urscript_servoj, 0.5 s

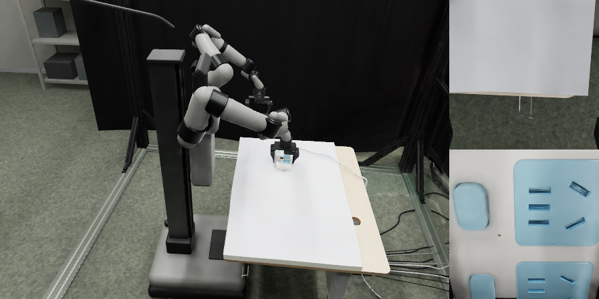R joints -65 -10 -85 -75 43 70 -23, 399 140 16, -1 2 -100, 100 -4 -1, 87. L joints -49 122 -66 -127 16 -17 -57, 272 350 150, 0 -34 -94, -100 0 0, 88. Torso joints 440. Base. Camera 216 -1313 1066, -6 82 -56, 100 7 0
servoj([-1.1293, -0.1742, -1.4798, -1.3031, 0.7490, 1.2284, -0.4000]) # right
rq_move(8) # right
servoj([-0.8502, 2.1230, -1.1549, -2.2129, 0.2775, -0.2896, -0.9914]) # left
rq_move(5) # left
set_torso([0.440])
set_base([0.000, 0.000, 0.0000])

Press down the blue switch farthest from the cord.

servoj([-1.2263, -0.1293, -1.4236, -1.4052, 0.8008, 1.2827, -0.4116]) # right
rq_move(21) # right
rq_move(1) # left
